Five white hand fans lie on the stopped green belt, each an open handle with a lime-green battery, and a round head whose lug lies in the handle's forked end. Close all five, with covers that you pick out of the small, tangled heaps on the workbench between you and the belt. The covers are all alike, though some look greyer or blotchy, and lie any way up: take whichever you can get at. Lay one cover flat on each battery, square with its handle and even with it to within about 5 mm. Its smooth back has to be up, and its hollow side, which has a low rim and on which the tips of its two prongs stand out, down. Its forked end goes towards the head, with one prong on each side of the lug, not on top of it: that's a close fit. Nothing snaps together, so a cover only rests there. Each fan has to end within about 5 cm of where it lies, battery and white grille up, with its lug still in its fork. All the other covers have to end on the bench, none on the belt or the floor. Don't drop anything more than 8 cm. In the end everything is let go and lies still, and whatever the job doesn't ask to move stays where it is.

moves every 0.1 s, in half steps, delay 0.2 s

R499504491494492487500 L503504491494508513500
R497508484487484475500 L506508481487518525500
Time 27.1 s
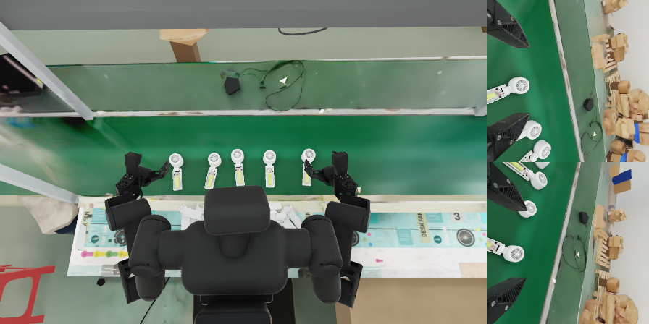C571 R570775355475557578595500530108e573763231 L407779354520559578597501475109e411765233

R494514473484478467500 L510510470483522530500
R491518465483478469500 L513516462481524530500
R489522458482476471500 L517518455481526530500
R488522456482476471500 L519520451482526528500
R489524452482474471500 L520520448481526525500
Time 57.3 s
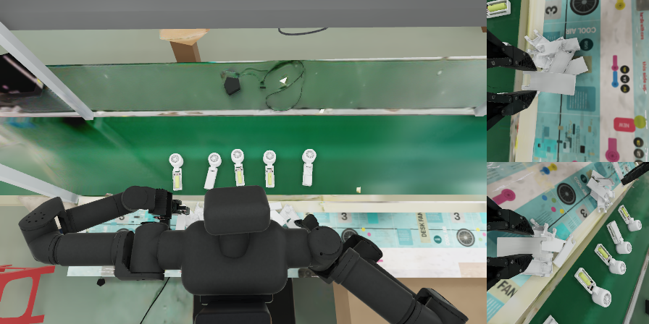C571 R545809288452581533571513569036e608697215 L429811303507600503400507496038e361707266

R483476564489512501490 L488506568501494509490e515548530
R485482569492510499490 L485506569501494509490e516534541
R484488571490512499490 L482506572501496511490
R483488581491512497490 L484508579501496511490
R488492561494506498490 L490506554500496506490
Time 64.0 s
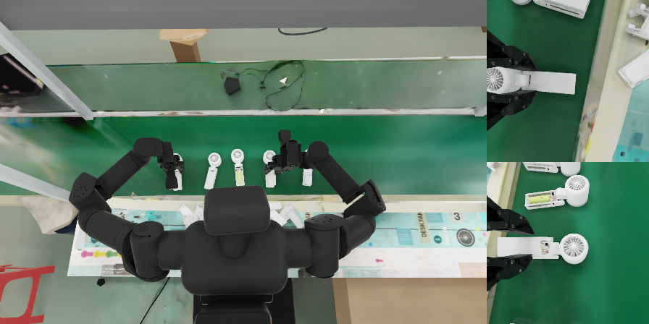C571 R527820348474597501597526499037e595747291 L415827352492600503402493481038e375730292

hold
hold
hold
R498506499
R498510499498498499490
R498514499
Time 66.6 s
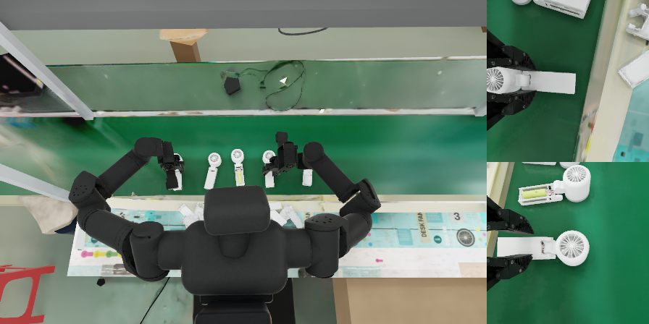C571 R525827349474597499597526499037e592748293 L415827352492600503402492481038e375730293

R496502499500500487490
R496502499499498489490
R496502499501498490490
R498502499501500490490
R498502499499500489490e497492516
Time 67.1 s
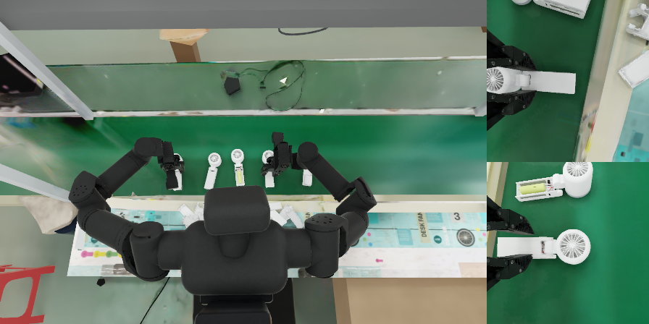C571 R525828348484599499599516500037e589749295 L415827352492600503402492481038e375730293

R500504500499500489490e497488520
R504504501501498490490
R506504500501498492490
hold
Re504492508
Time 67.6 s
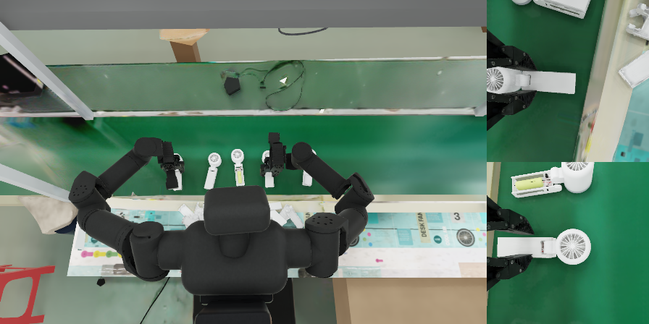C571 R525829348491600498600509500037e588748297 L415827352492600503402492481038e375730293

Re504492506
hold
hold
hold
hold
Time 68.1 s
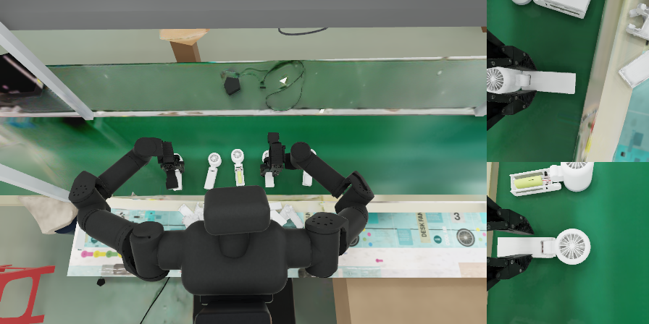C571 R525829348492600499600508500037e588748298 L415827352492600503402492481038e375730293

R500500500500500500526 L499500502500500500526
R500498500500500500526 L499500502500500500526
R499498502500500500521 L500498500500500500521
R499498502500500500508 L500498500500500500508
R500496500e511482510 L500494500
R500494500e513478513 L500492500
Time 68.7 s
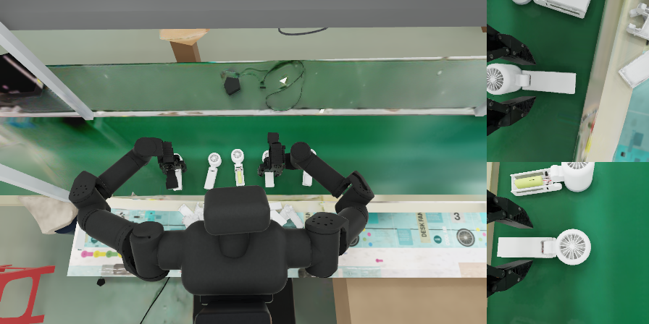C571 R525829348493600499600507500061e588747298 L415828352492600502402492481062e375730293

R503484503 L500484500
R502478501 L499478502
R503470492 L499464504
R502464488 L499454502
R502454469494486498484e521466513 L494434500
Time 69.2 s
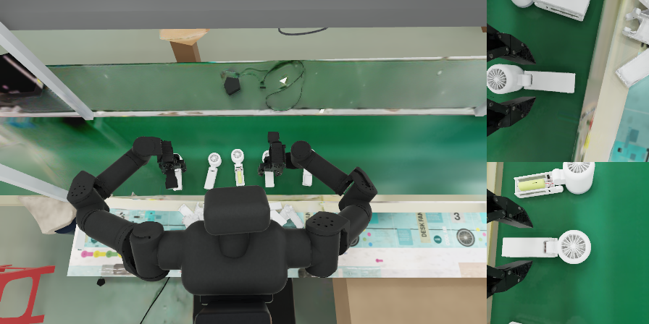C571 R526825347493600498600507500061e591743300 L415823351492600502402492481062e374728292

R506450451485474495484e515456530 L486420497
R512456447486470491488 L479418495
R509468442487472494500 L473426491
R505480442489478496500 L476440490e477456480
R507486441488480498500e513468513 L479454493e482462483
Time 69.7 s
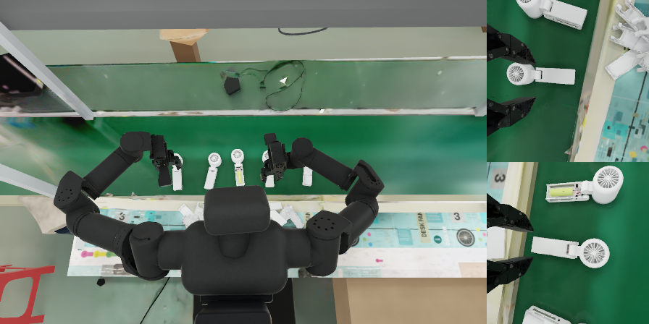C571 R527815335498599487598504518046e594737303 L411806349492600502402492481062e369720289

R506488432486476497500e511464517 L480462491
R510490444489478496500 L482470490
R507490441488478498500 L491484495
R508490433485476499500 L497494501
R506490439487480500500e503474516
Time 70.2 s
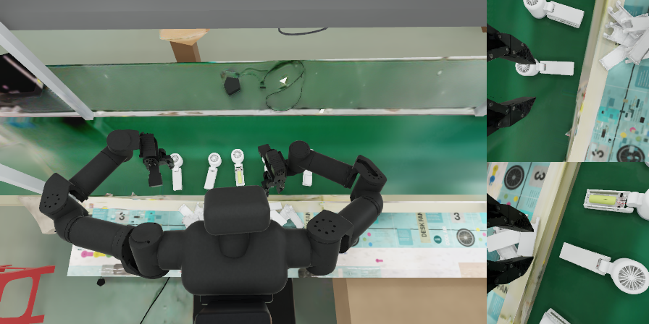C571 R528812320503597476594505535046e596732306 L407798347492600502402492481062e366714285

R505496447487482500500e501468522
R510498457490482499500
R507500460489484501500
R503500467491488501500
R501500477496490501500e493476521
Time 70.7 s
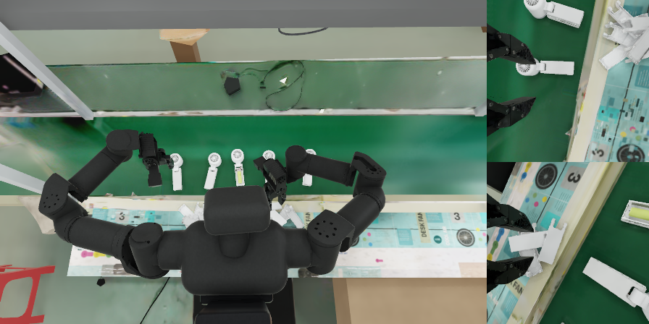C571 R530811306508594466587510548046e595728308 L407798347492600502402492481062e366714285

R500504481494490500500e488472528
R505506491494488500500
R503508491494490500500
R501506490494492500500e484482522
R499506489493492502500e483476526
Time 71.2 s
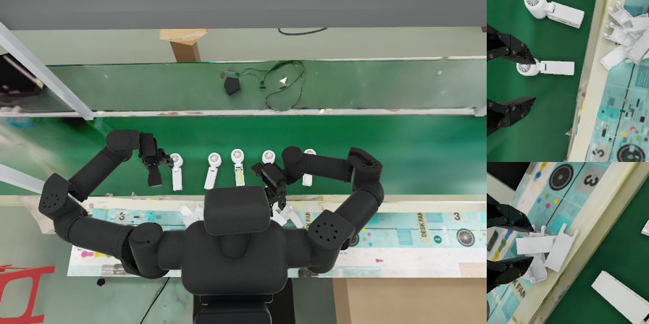C571 R531812302510592462583513554046e593726312 L407798347492600502402492481062e366714285

R505506497496490501500
R504506495496490501500
R501504496
Re495490509
Re496490507
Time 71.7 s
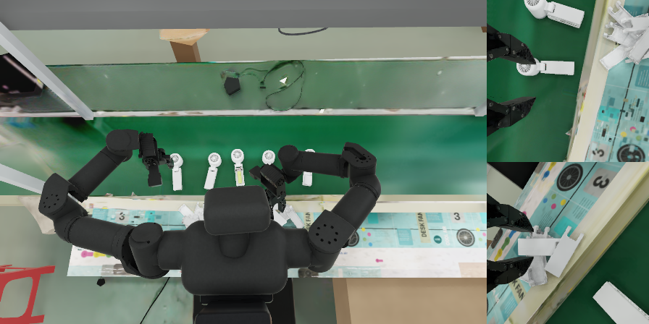C571 R531813299512590458579517559046e590723315 L407798347492600502402492481062e366714285

hold
hold
hold
R499506497
R499510496
R498510493
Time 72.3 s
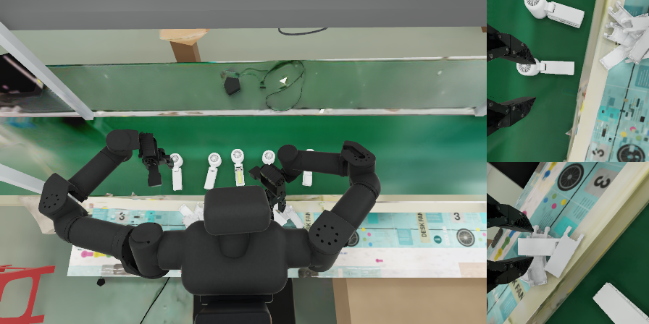C571 R531814299512590458578517560046e590722316 L407798347492600502402492481062e366714285

R499512496e493494508
R499512496e490492509
R503510499
R501512498
R501512496499500497500
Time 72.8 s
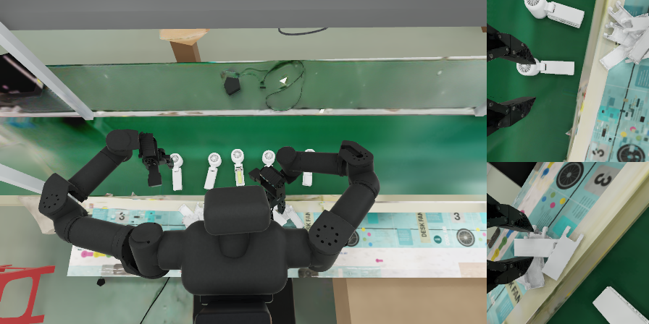C571 R531816298512590458578517560046e589723317 L407798347492600502402492481062e366714285

R500512494
R500512494
R502512494
R502510494
R503512492
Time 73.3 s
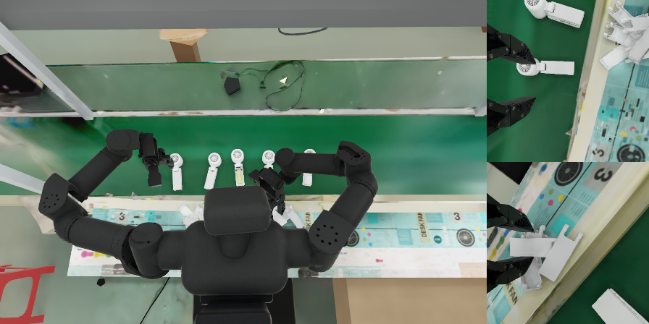C571 R531819297513590458578517560046e588724317 L407798347492600502402492481062e366714285

R503512492
R500512494
R501506496500500500480
R501502498500500500480
R500500500500500500485
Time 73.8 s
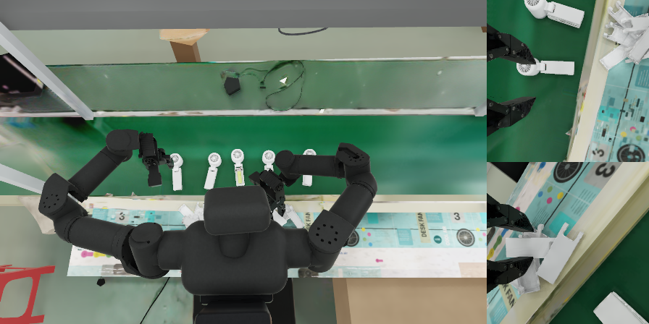C571 R532821296513590458578517560042e588725316 L407798347492600502402492481062e366714285

R500500500500502500491
R500498500500502500491
R502498501500500500491
R503494497
R504492493
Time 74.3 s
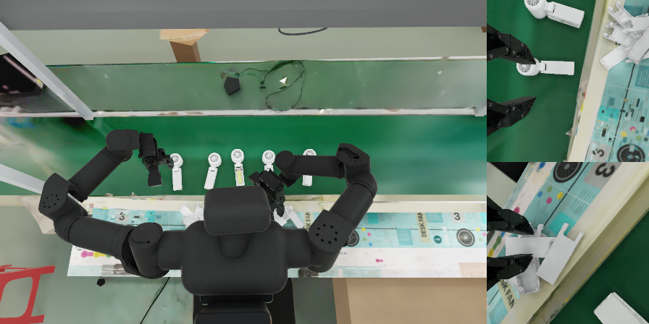C571 R532821296513590458578517560037e588725316 L407798347492600502402492481062e366714285

R505492491
R507492492
R507490492
R507490492
R505492491
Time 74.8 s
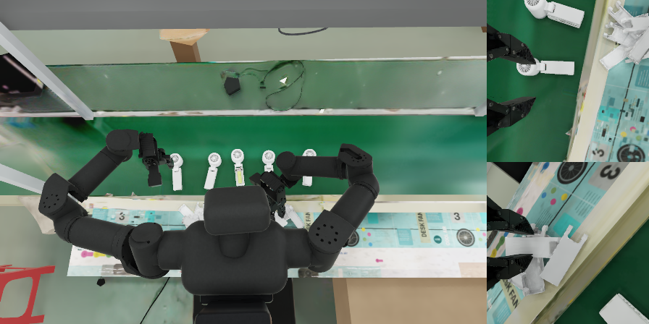C571 R533819294513590458578517560037e590724315 L407798347492600502402492481062e366714285

R507492492
R507492492
R507492492
R505492491
R505492491
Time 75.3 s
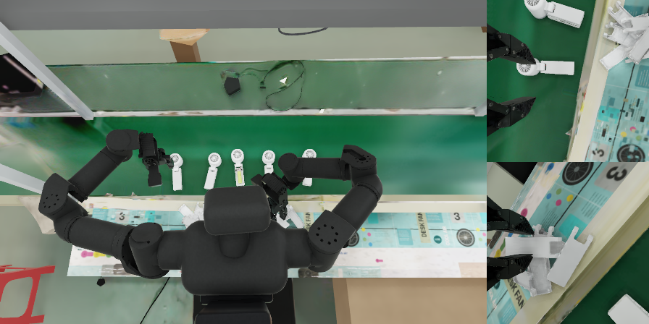C571 R534818292513590458578517560037e592723314 L407798347492600502402492481062e366714285

R505492491
R504494495
R505492497
R505490497e505484504
R506488496e505482504
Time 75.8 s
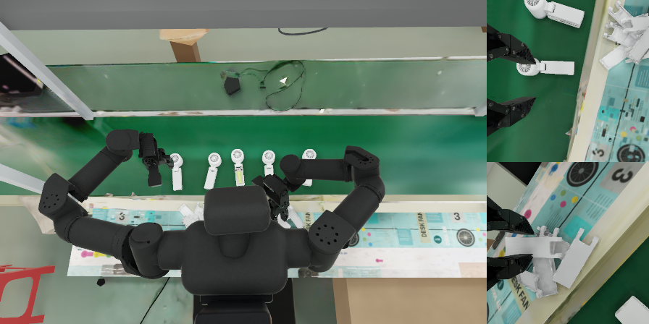C571 R535816291513590458578517560037e594722313 L407798347492600502402492481062e366714285

R506486496
R504488495
R505490497
R503488499
R503486499
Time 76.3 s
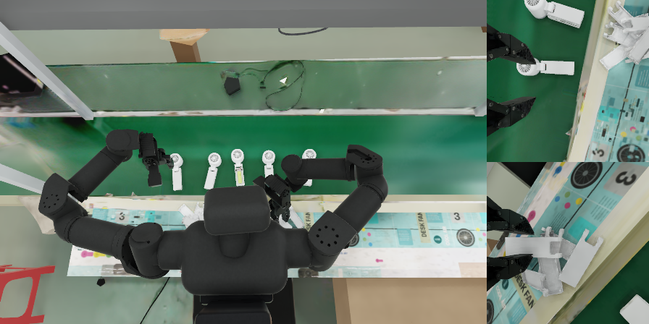C571 R536813289513590458578517560036e595719313 L407798347492600502402492481062e366714285

R502486501
R502488501
R502488501
R502486501e500480506
R502486501e499476508
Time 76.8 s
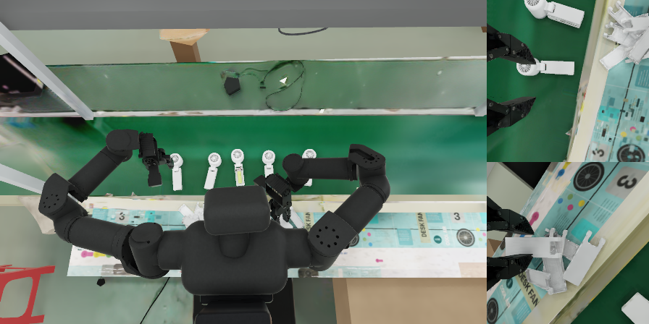C571 R536810289513590458578517560036e596717313 L407798347492600502402492481062e366714285

R502486501
R500486500
R500486500
R500490500
R500494500
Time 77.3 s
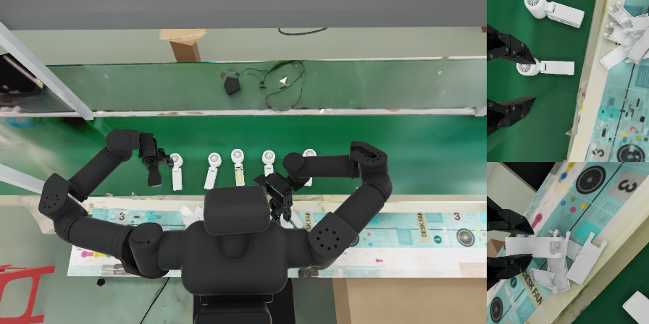C571 R537807289513590458578517560036e596714314 L407798347492600502402492481062e366714285

hold
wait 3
R489504515506510502490
R476506532514518503490
R462508548516518503490
R455508552513516505490
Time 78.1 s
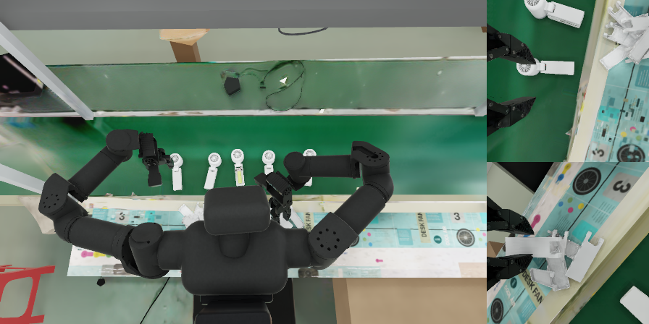C571 R534807293510592461582514555037e597714314 L407798347492600502402492481062e366714285

R462508544511512504490
R464508545509512503490
R457510551509512503490
R452510560511514504490
R450510559511514506490
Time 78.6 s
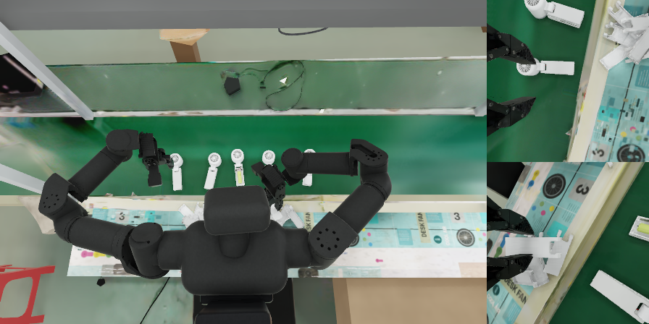C571 R525809305504595470588511546037e594714316 L407798347492600502402492481062e366714285

R450510559509514505490
R451510557509512505490
R451510557509514505490
R453510558511514506490
R452510560511514506490
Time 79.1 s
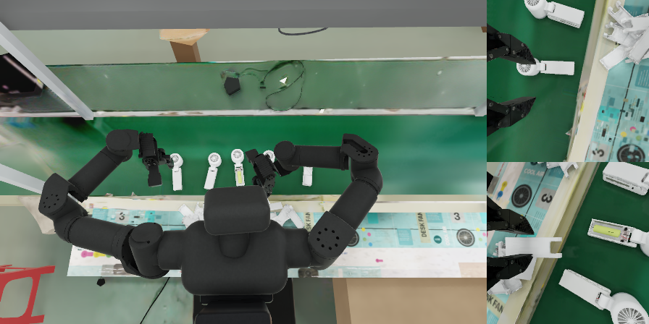C571 R513811320496597478593511536037e588716320 L407798347492600502402492481062e366714285

R451510557509514505490
R451510557508514507490
R451510557508514507490e472524507
R456512555508512507490e473526506
R460512543506512506490
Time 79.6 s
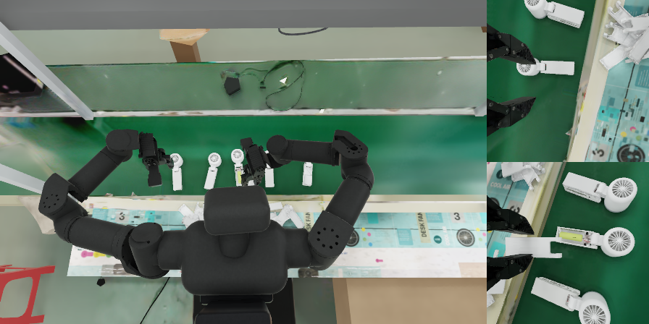C571 R502813335489599487596514524037e581718323 L407798347492600502402492481062e366714285

R467508535505510504490
R473506529505508504490
R478506522503506503490
R485510514503506503490
R486512510504506506490
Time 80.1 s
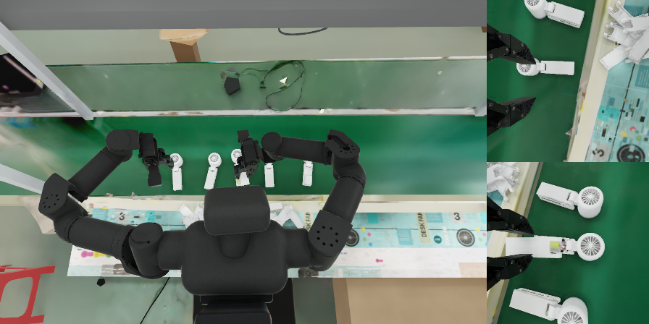C571 R495816344485599493597516517037e577722324 L407798347492600502402492481062e366714285

R490514505503506505490
R492512504503506503490
R492510506503506503490
R490510503503504503490
R492510504503504503490
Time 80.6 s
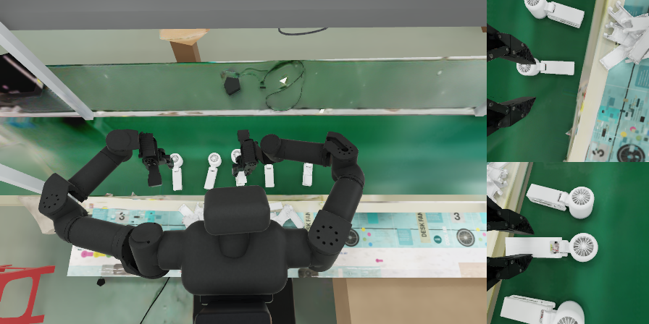C571 R492818346482598497598518512037e577724323 L407798347492600502402492481062e366714285

R494508500
R498504499
hold
hold
hold
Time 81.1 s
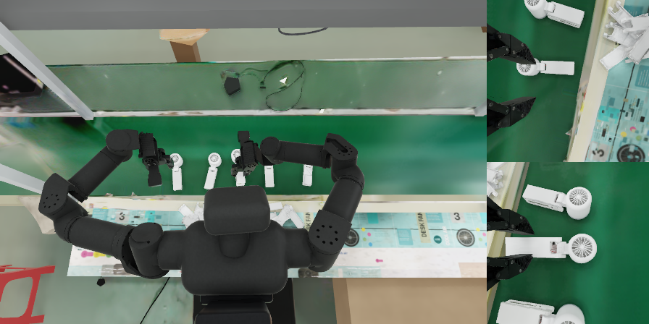C571 R491820346481598498598519511037e577725323 L407798347492600502402492481062e366714285

R499506502
R499510502
R499514497
R497514495
R499514496
R498514499
R499514497
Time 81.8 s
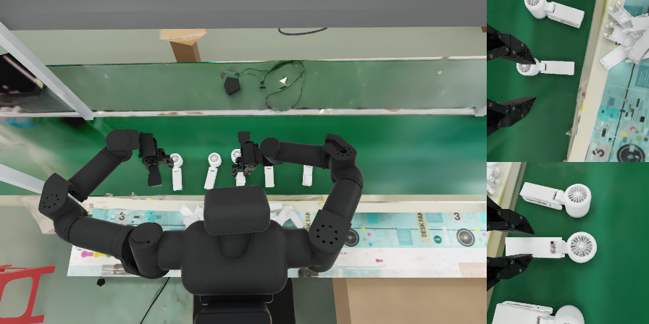C571 R492822347480598499598520510037e576726323 L407798347492600502402492481062e366714285

R497510497
R499510496
R497512497
R499510497
R497510497
